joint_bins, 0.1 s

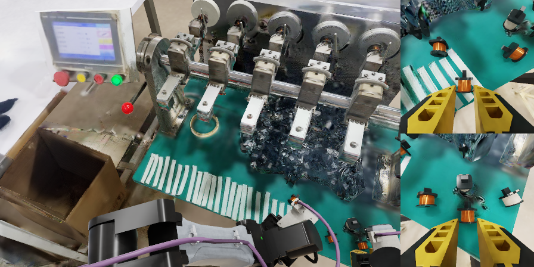R joints 47 43 9 -24 21 25, 170 -214 15, 61 12 -78, 26 -96 5, 25. L joints -69 103 49 -3 -18 -25, 193 -41 14, 47 -37 -80, -61 -79 0, 24. Camera -1 81 754, 50 18 -85, 19 -98 -9

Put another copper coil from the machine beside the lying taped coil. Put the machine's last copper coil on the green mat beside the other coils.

128 128 128 127 128 128 0 128 127 127 129 129 129 0
